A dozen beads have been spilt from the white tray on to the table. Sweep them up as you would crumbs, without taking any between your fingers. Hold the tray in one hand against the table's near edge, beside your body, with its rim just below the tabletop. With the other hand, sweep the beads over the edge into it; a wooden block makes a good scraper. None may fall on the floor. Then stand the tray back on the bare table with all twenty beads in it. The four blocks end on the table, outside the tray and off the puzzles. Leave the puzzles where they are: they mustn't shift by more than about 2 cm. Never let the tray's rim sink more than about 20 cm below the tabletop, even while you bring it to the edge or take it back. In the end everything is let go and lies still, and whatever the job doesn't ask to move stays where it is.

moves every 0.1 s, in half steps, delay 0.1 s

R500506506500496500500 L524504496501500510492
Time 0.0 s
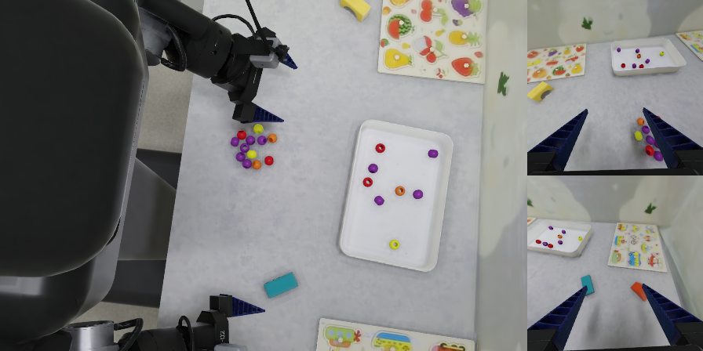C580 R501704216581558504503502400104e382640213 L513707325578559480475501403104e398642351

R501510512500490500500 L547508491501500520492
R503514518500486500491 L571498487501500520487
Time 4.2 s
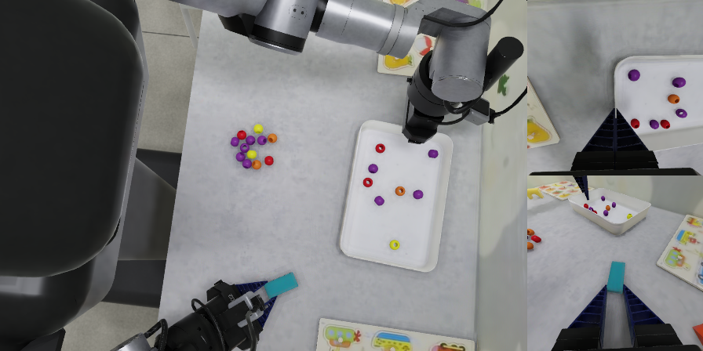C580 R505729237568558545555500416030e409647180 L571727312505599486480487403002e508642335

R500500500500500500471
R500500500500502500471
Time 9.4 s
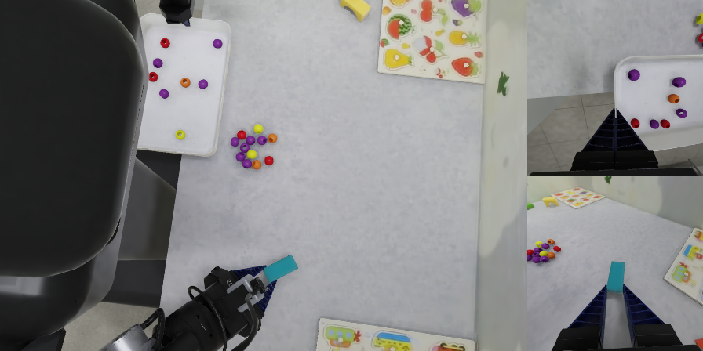C580 R504720246564558550561500421030e409647180 L463718365507599487488488401002e403615379

R495490571502482500490 L426506505
R497494568500482500490 L426510507
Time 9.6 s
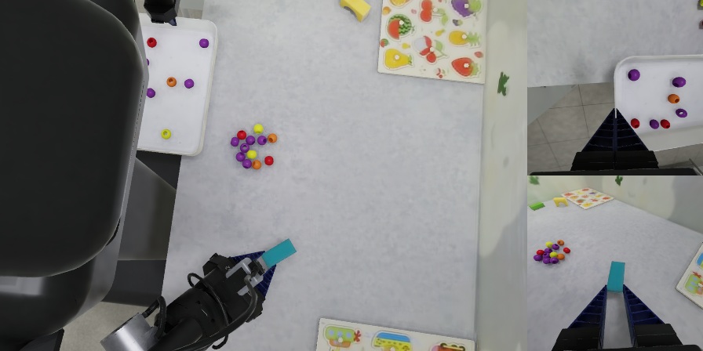C580 R503719253561558554566500425030e411649181 L456718366507599487488488402002e399611376

R497496570500482500490 L426512505
R497500570502482500490 L442532502
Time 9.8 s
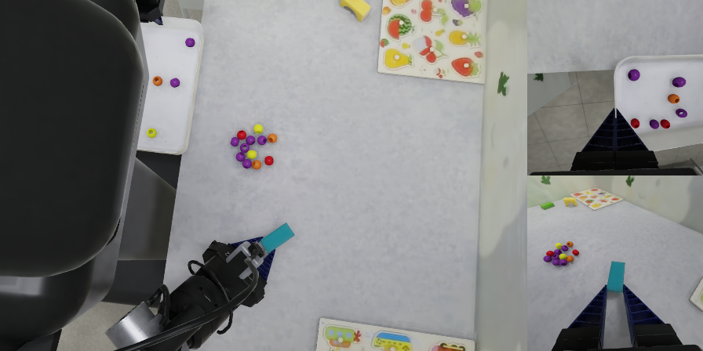C580 R503718262557558559572500430030e415652182 L447720367507599487488488402002e395607371

R497506568500482500490 L458552499
R496510560500484500490 L482558497
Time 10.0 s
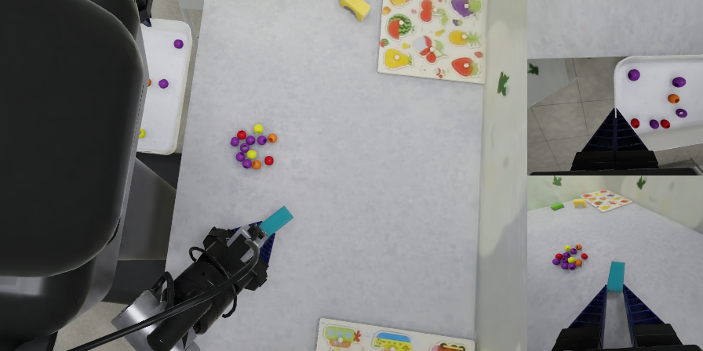C580 R503719267554558561575501434030e418654183 L444723367507599487488488401002e394607370

R496510550500486498490 L496552496
R497510538500488500490 L504542496
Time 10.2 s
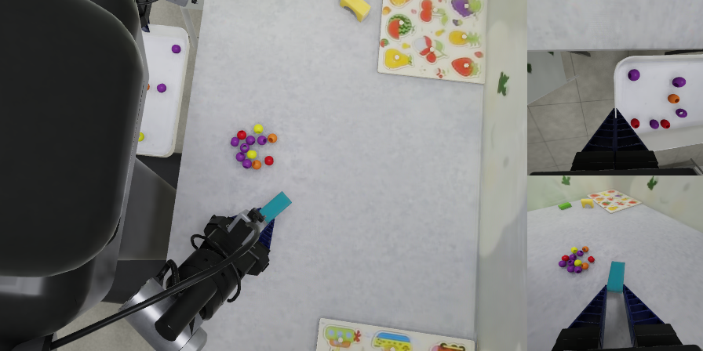C580 R502719273551557564578500438030e421657185 L442729367507599487489488401002e394611369

R498506524500492500490 L500526496
R499506518 L500520496
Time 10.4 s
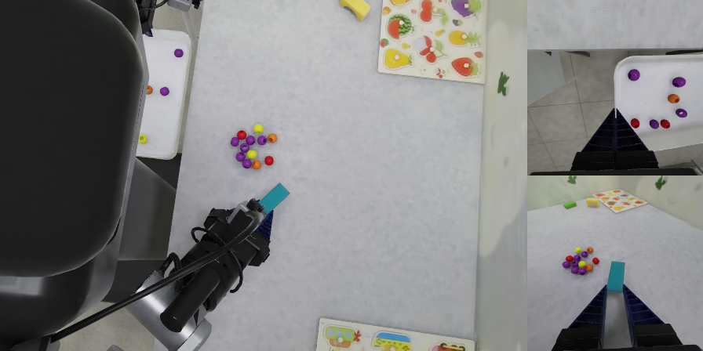C580 R502720277548557566581500441030e423658186 L443733366507599487489487401002e395615369

R497506518500496500490 L500522498
R497506518500494500490 L500522498
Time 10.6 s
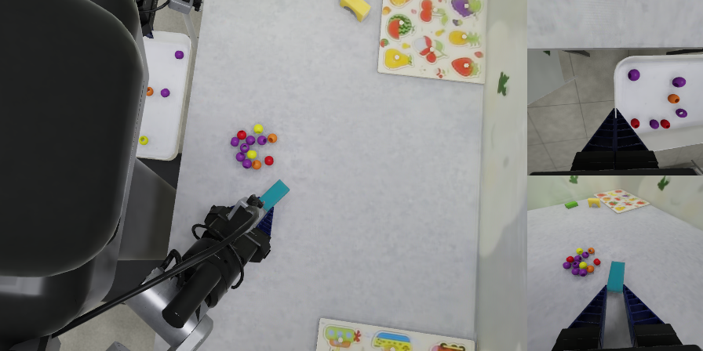C580 R502721278548557567581500442030e424659187 L443734366507599487489488401002e395617369

R501506514 L500518498
R499504512 L498514496
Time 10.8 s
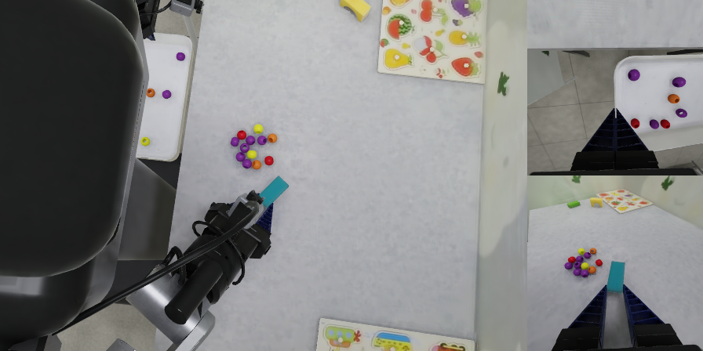C580 R502721280546557567582500443030e425659187 L443737366507599487489488401002e396619369

R499504512500496500490 L500512496
R499504510 L498512498
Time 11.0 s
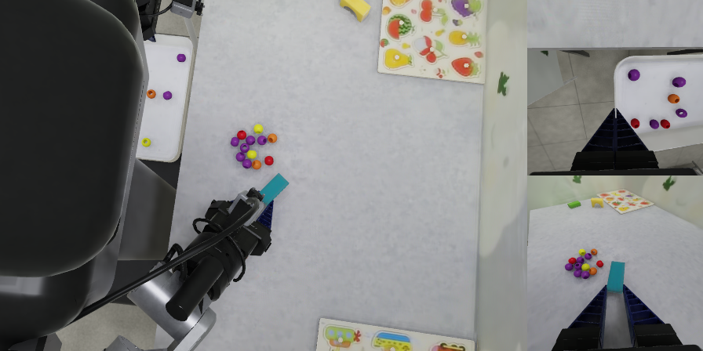C580 R502721281546557568582500443030e426660188 L443738366507599487489488401002e396619369

R501504510 L500512498
R499504510500496500490 L498512498
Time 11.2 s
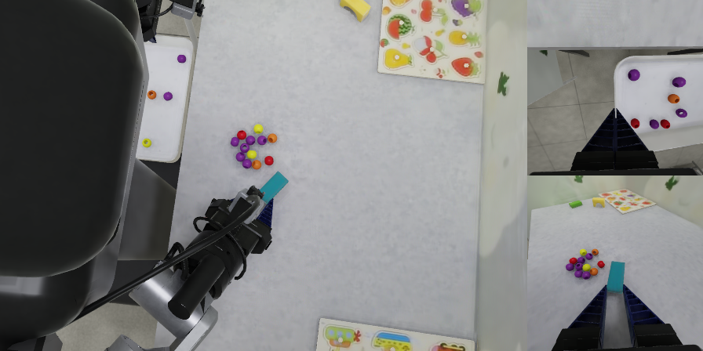C580 R502722281545557568583501444030e426660188 L443739366507599487489488401002e396620369

R498502506 L500506498
hold
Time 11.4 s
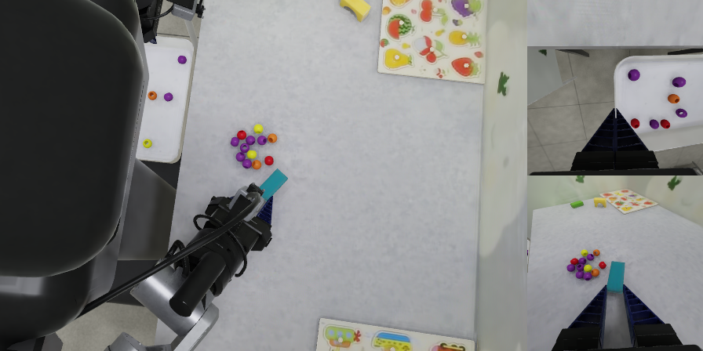C580 R502722283545557569584501445030e427660188 L443740366507599487489487401002e396621369

hold
hold
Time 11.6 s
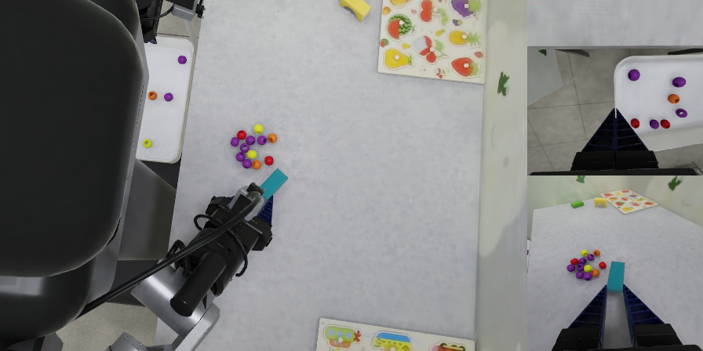C580 R502722283544557569584501445030e427660188 L443740366507599487489487401002e396621369

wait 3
R500516500 L502500498
R500530500 L508500497
R500530500 L510500497
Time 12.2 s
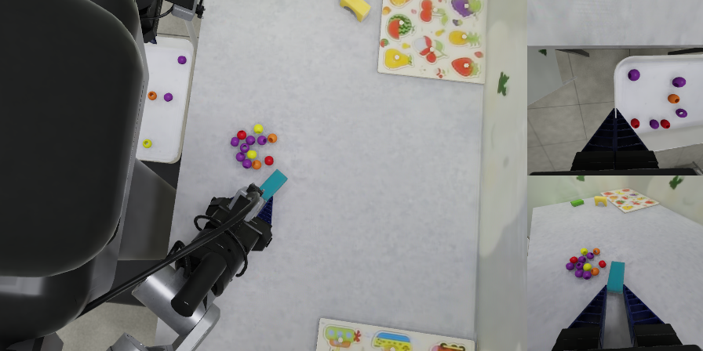C580 R501724282544557569584500446030e428660188 L443740366507599487488488401002e397621369

R500520502 L512500497
R495510516500496500490 L506500498
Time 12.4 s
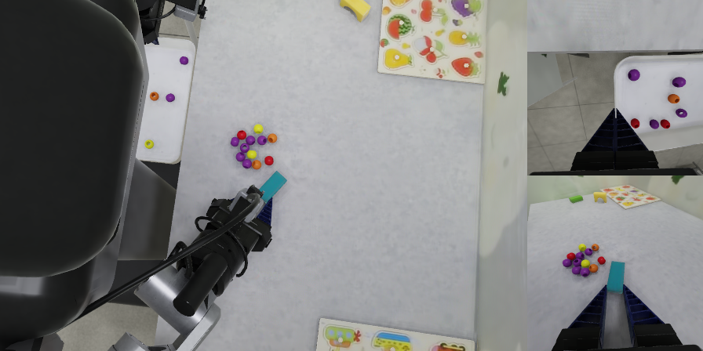C580 R501728282544558569584500446030e429661189 L444740366507599487489488401002e397622369

R488502531500492500490
R483498543500488500490
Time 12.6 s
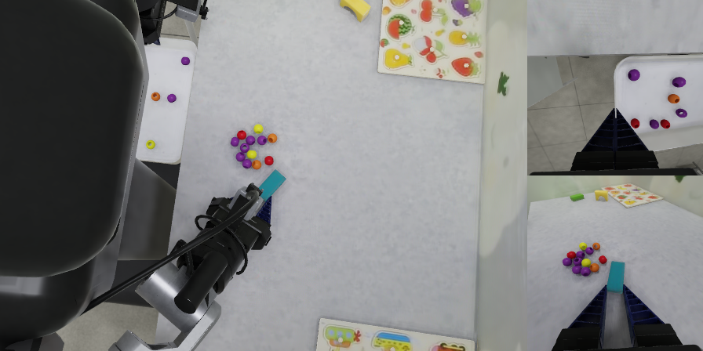C580 R500728285542558570585500448030e430662190 L445740366507599487488488401002e397622369

R478500550500486500490
R476498554502486500490
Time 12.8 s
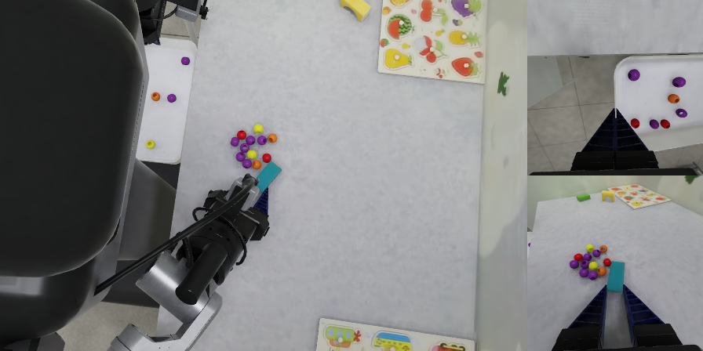C580 R498728290539558572588500452030e431663192 L445740366507599487488488401002e397622369

R474498552500484500490
R474500550500484500490
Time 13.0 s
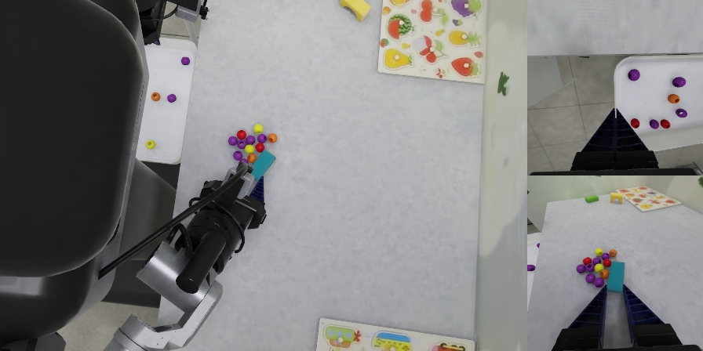C580 R496728294536558573590500456030e433663193 L445740366507599487488488401002e397622369

R472498552500484500490
R470500550500482500490
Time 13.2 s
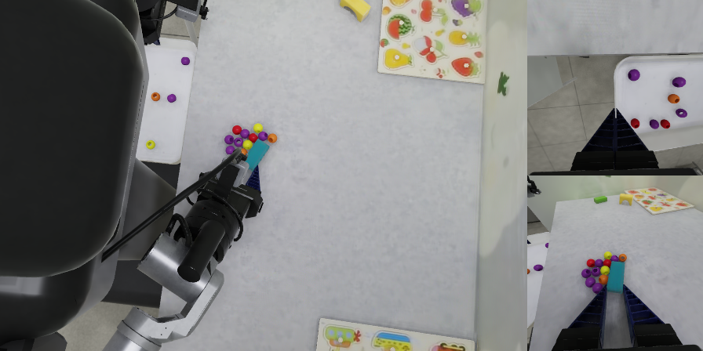C580 R493728299532558575592500461030e435664195 L445740366507599487488488401002e397622369

R470498550500482500490
R467502546500482500490
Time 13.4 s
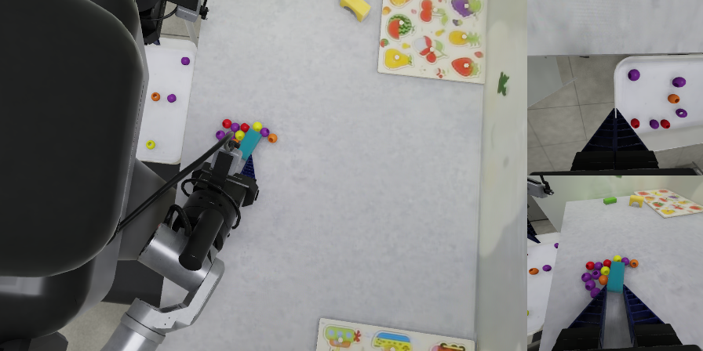C580 R490728304527558577594500467030e438665197 L445740366507599487488488401002e397622369

R463500547500480500490
R465500539500480500490
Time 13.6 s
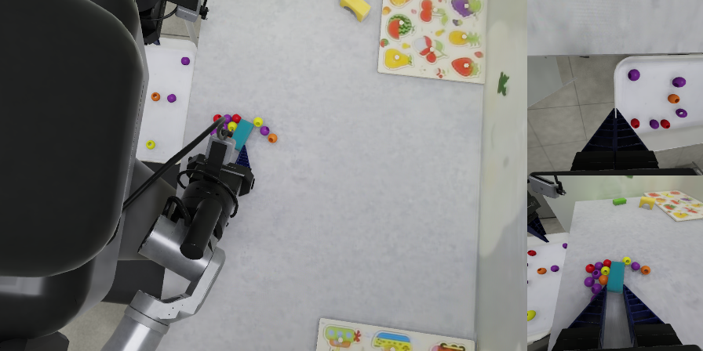C580 R487728309521558579596500474030e441666199 L445740366507599487488488401002e397622369

R467498539500480500490
R466500533500482500490
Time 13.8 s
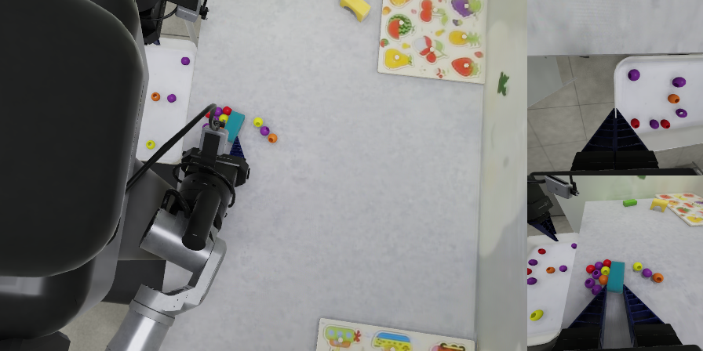C580 R482728314514558580598500483030e444666200 L445740366507599487488488401002e397622369

R464498531500482500490
R466500527500480500490
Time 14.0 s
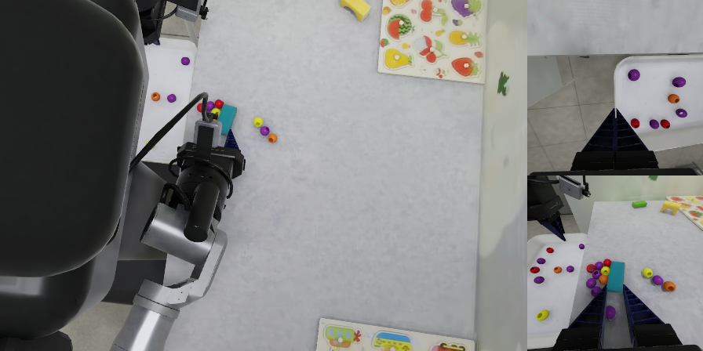C580 R478728317509558581599500489030e448666202 L445740366507599487488488401002e397622369

R468500524500480500490
R473500518500480500490
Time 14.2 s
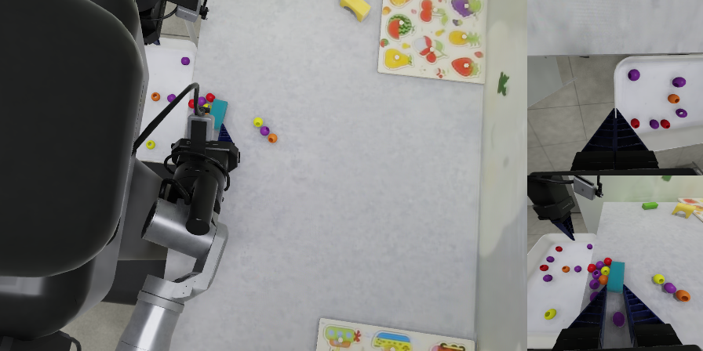C580 R476728319504558582600501494030e450666202 L445740366507599487488488401002e397622369

R473498518500480500490
R475500516500482498490
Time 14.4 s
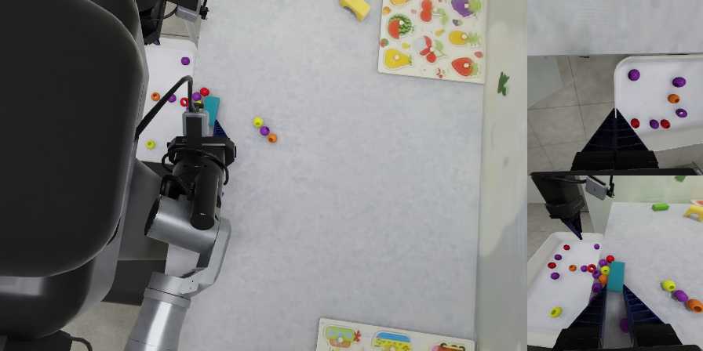C580 R473728320498558582600501502030e454666203 L445740366507599487488488401002e397622369

R471500514502482500490
R467500512500482500490
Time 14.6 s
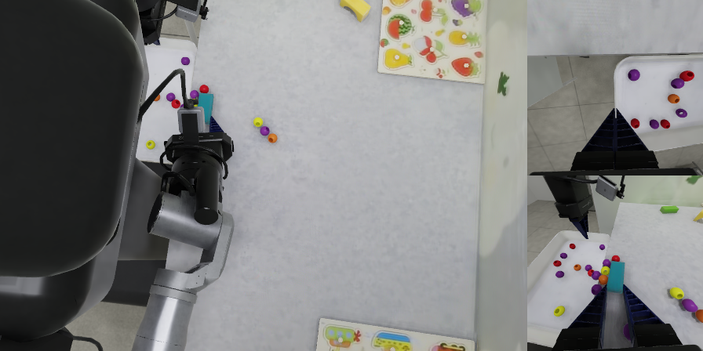C580 R470728322493558581600501508030e457665204 L445740366507599487488488401002e397622369

R467498512500484498490
R485470509500494500490
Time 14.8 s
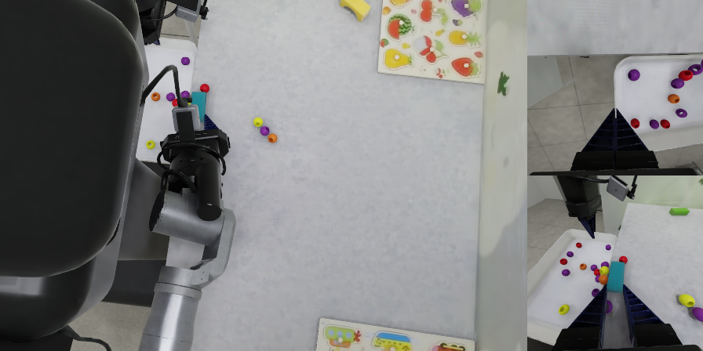C580 R465728323487558581599500516030e460664205 L445740366507599487488488401002e397622369

R510444499500504500490
R539452491502514500490
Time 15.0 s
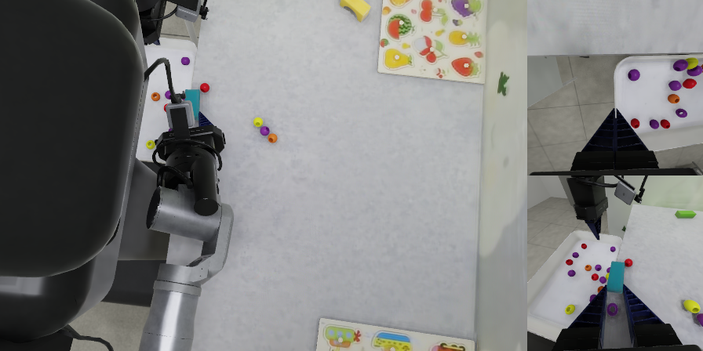C580 R466723323488558580599500515030e460664204 L445740366507599487488488401002e397622369

R553480482502518500490
R560496476500520500490
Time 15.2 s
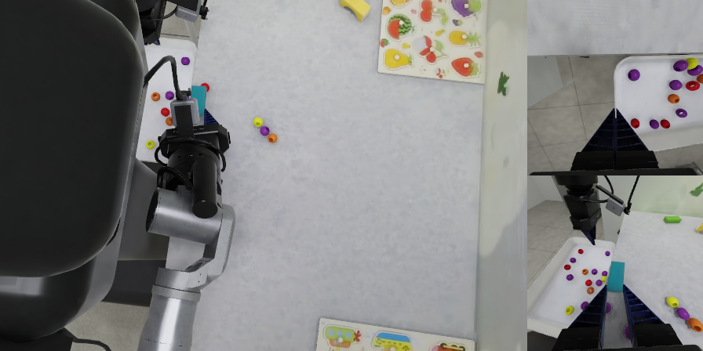C580 R470721322491558581599500511030e459664203 L445740366507599487488488401002e397622369

R560494476502522500490
R560494476502522500490
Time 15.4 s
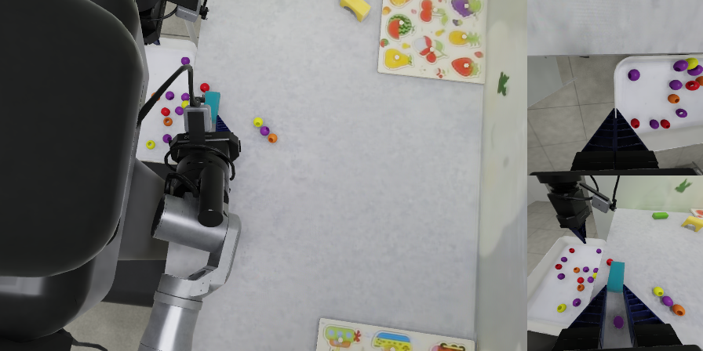C580 R476720319497558581600500503030e458664201 L445740366507599487488488401002e397622369

R558496476500520500490
R561496478500522500490
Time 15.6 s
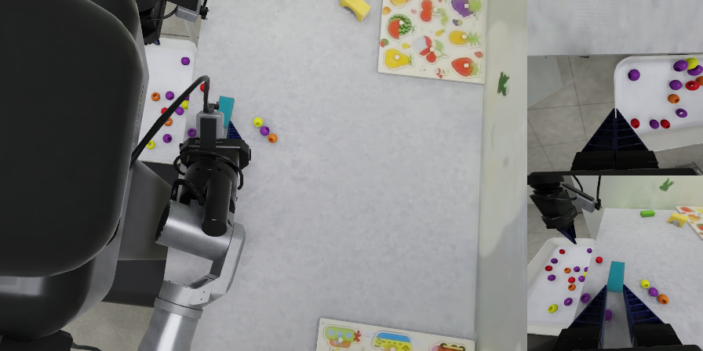C580 R482720316503558581600500496030e456664200 L445740366507599487488488401002e397622369

R560498476500522500490
R560502476500520502490
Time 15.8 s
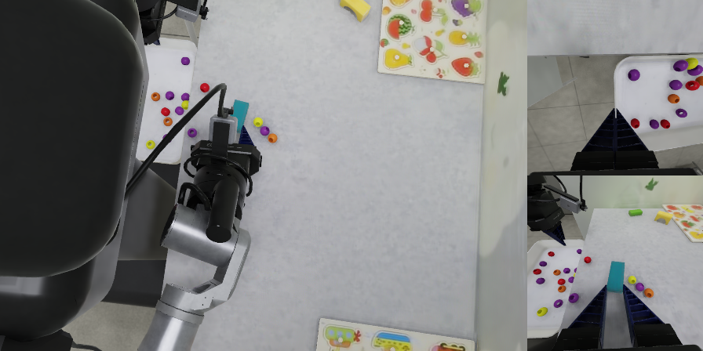C580 R488720314510558581599500488030e455664199 L445740366507599487488488401002e397622369

R562502475502522500490
R537502485502514500490
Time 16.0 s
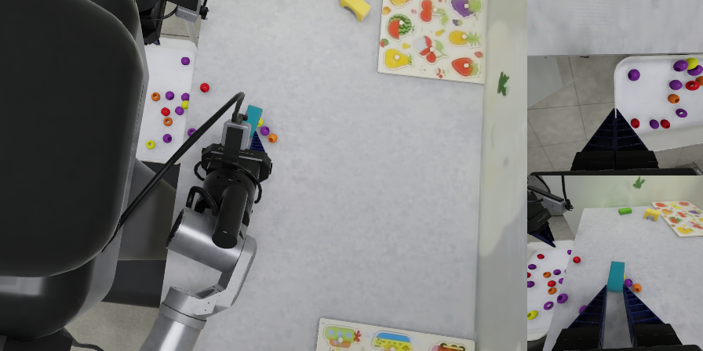C580 R497720311517558580598500479030e454664198 L445740366507599487488488401002e397622369

R527504486500510502490
R535506485500512500490
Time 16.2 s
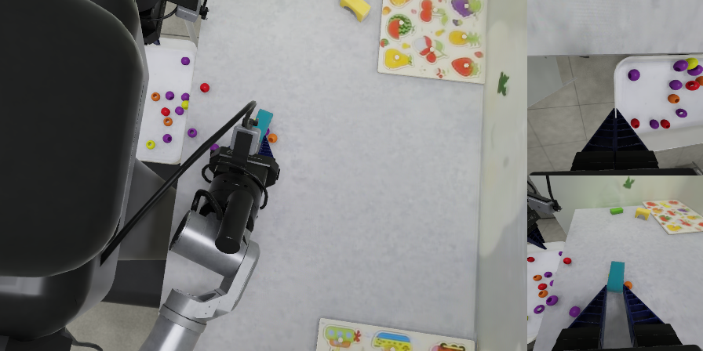C580 R498720310519558580597500477030e453664198 L445740366507599487488488401002e397622369

R539506485500514500490
R520502495500508500490
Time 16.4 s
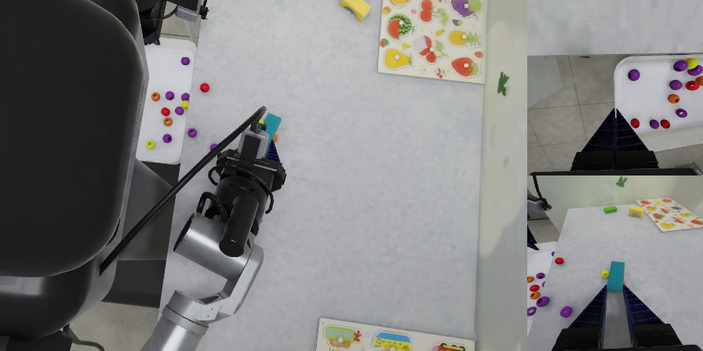C580 R502721308522558578596500473030e453664198 L445740366507599487488488401002e397622369

R518500495500506500490
R518504493502508502490
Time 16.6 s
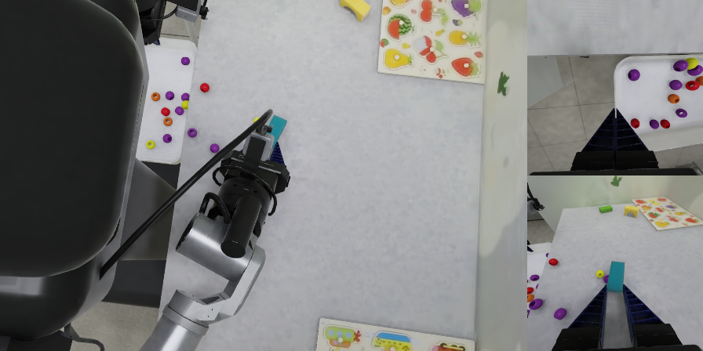C580 R504721308524558578596500470030e452665199 L445740366507599487488488401002e397622369

R520504493502508500490
R516502497500506500490
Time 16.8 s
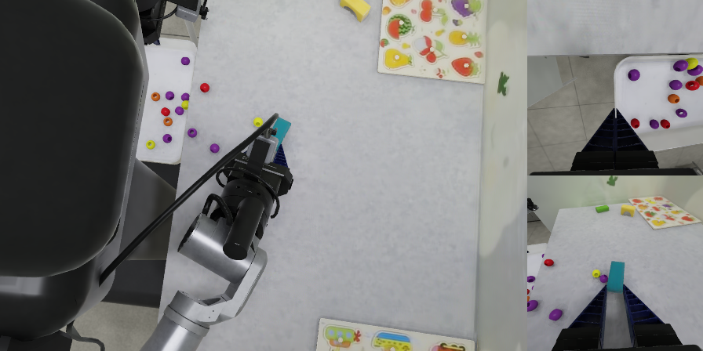C580 R506722307526558577595500468030e452665199 L445740366507599487488488401002e397622369

R514500497
R512502497500504500490
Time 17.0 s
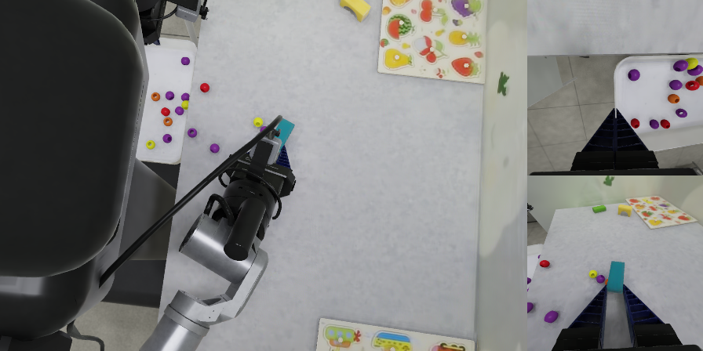C580 R507722306527558577594500467030e452665199 L445740366507599487488488401002e397622369

R512502495500506500490
R512500497
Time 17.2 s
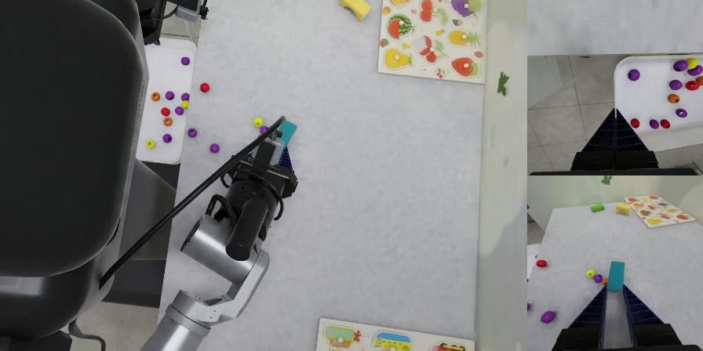C580 R509723306529558576594500465030e452665200 L445740366507599487488488401002e397622369

R508500497
R506500500
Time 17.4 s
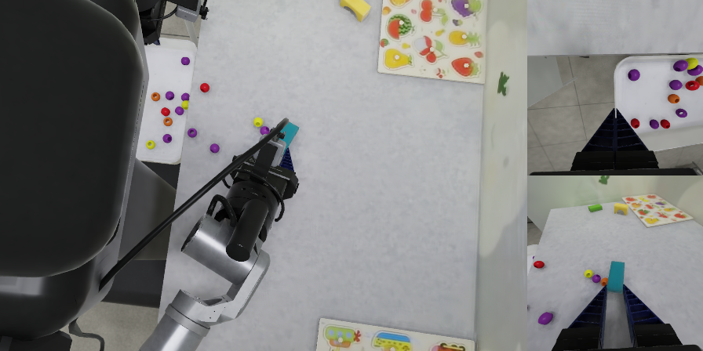C580 R509723305529558576593500464030e451665200 L445740366507599487488488401002e397622369

R504498502
R504498502
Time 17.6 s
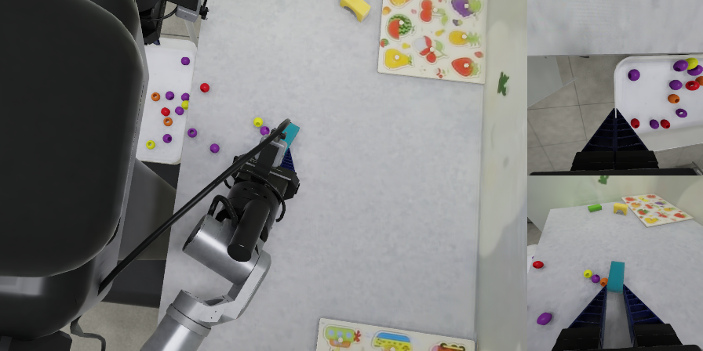C580 R509723305529558576593500464030e452665200 L445740366507599487488488401002e397622369

R502498502
R502498502
hold
hold
R502496502
R502496502
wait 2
R516498501502492500490
R532498500502482500490
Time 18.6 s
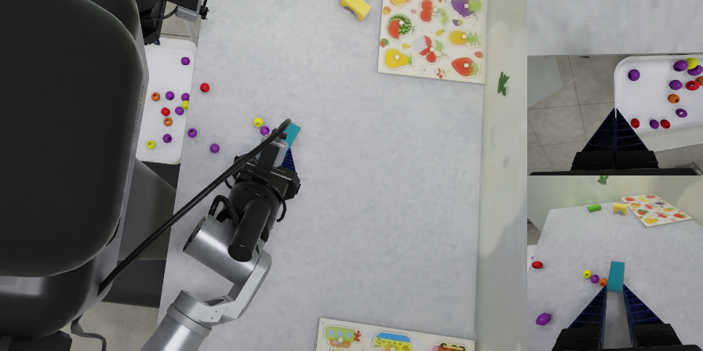C580 R510722306528557577594501465030e454664199 L445740366507599487488488401002e397622369

R531518492498486498490
R514532493
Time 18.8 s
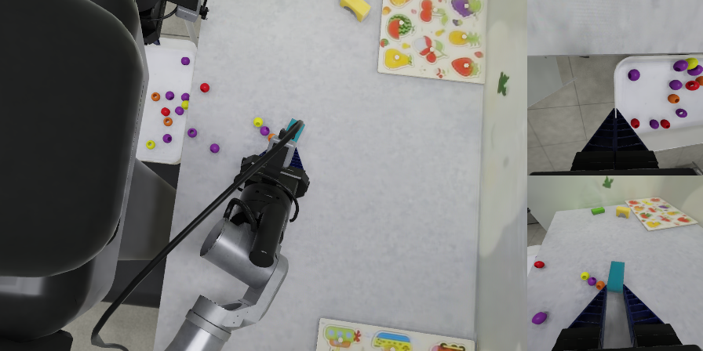C580 R513722306524557579596501471030e460662198 L445740366507599487488488401002e397622369

R494532498
R494522502
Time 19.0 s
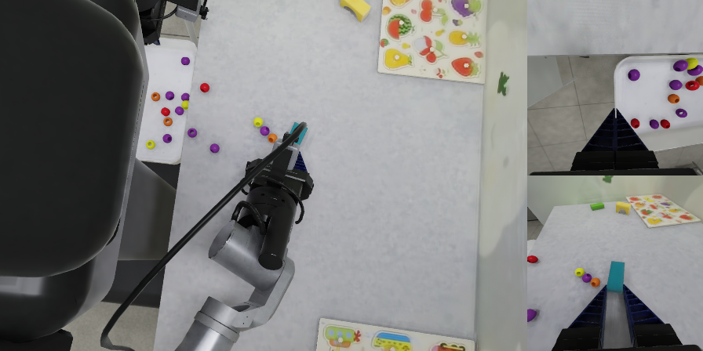C580 R514726305523557579596500472030e463661198 L445740366507599487488488401002e397622369

R485512511
R473506516
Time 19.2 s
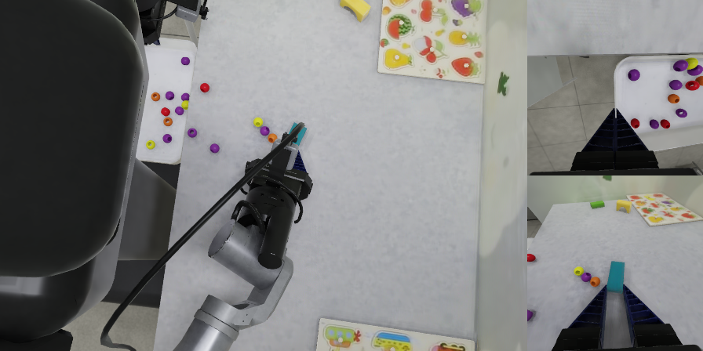C580 R513727306523557579596500472030e462662199 L445740366507599487488488401002e397622369

R462500525
R456500529
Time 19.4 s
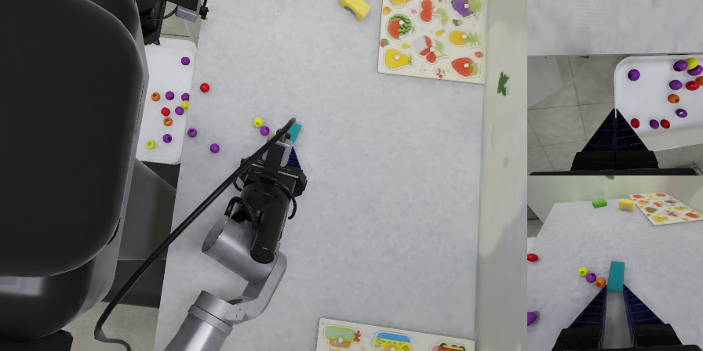C580 R510728308523558578596500472030e460663201 L445740366507599487488488401002e397622369

R452500532
R452500532500498502490
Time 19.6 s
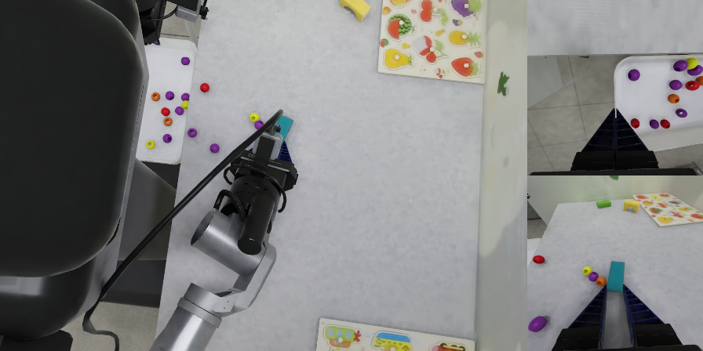C580 R506728311523558578596500472030e456665203 L445740366507599487488488401002e397622369

R452500532500494502490
R452500532500492500490
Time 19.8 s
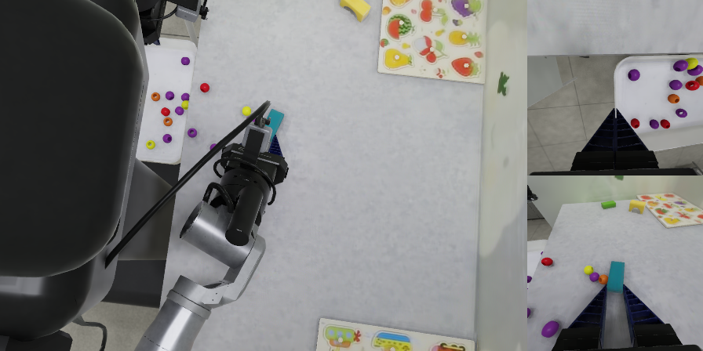C580 R502728314522558579596500473030e453666205 L445740366507599487488488401002e397622369

R450502530500490500490
R448502530500490502490
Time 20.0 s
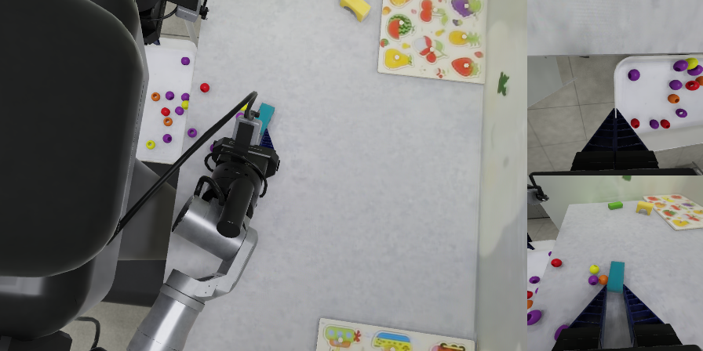C580 R497728317520558579597500476030e451667206 L445740366507599487488488401002e397622369

R450502530500488502490
R450500530500484500490
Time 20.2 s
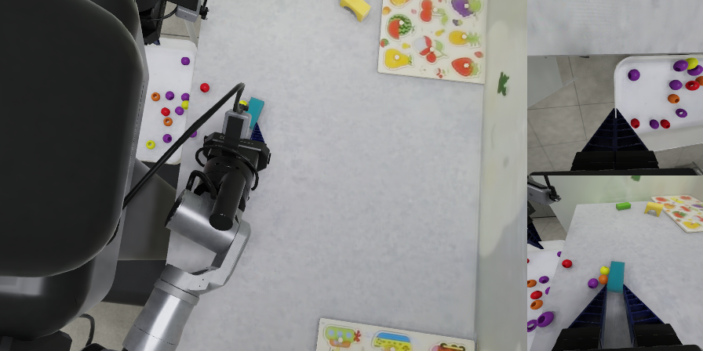C580 R491728321515557580598500481030e451668208 L445740366507599487488488401002e397622369

R452502526500482500490e522496504
R452502524500482500490
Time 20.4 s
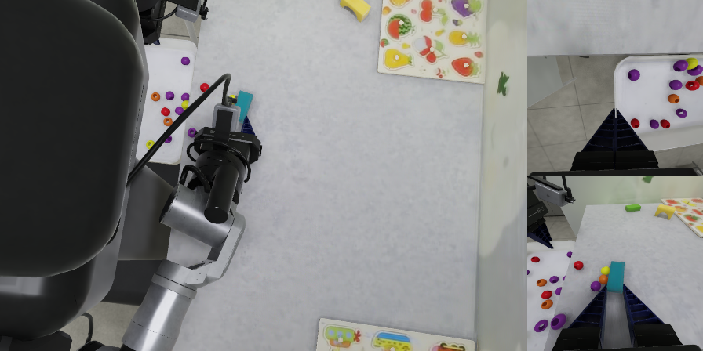C580 R487728323512557581599500486030e451667209 L445740366507599487488488401002e397622369

R455502521500482500490
R455500519500482500490
